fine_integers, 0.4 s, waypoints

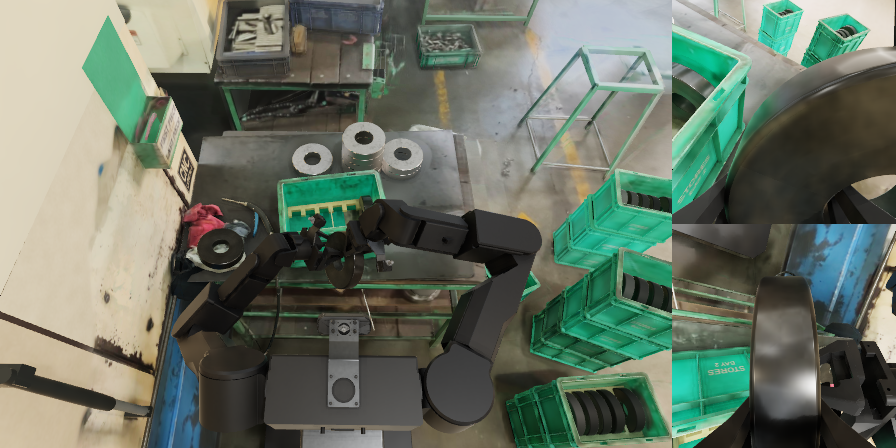R 343 -25 342, -12 44 -89, -29 84 46, 32. L 381 18 283, 28 -83 -48, -86 -44 25, 53. Camera -116 11 1245, 51 1 -86, 1 -100 0
34277,-2494,34168,4874,-29651,-7258,3152,38120,1789,28303,19790,-10246,9461,5314

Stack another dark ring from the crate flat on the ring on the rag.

34892,-2438,34191,4665,-29397,-8462,0,38362,1794,28931,20091,-10465,9345,1182
